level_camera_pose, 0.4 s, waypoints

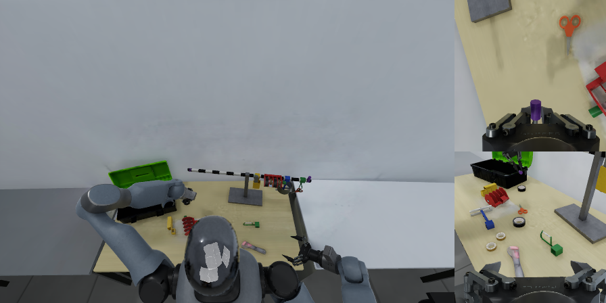R 270 1040 296, -67 57 47, 57 0 82, 103. L -259 1102 603, 9 94 33, -31 34 -89, 16. Camera 1242, -2 74 68, 100 3 0
R567760324433557547557500582103 L435775401509594533469534411016

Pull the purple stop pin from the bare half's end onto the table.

L439792401490598519456512411000
